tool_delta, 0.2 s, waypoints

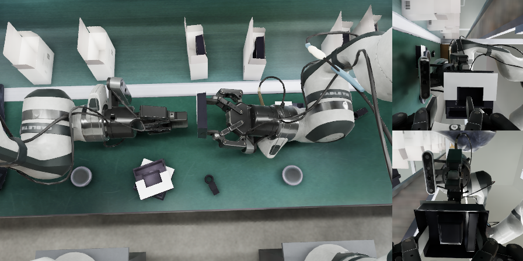R 15 672 241, -95 -31 -3, 3 0 -100, 72. L -31 703 242, 100 0 4, 0 -100 0, 46. Camera 852, 0 96 29, 100 0 0

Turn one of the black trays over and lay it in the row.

R500501501500500501482 L499500500500500500501
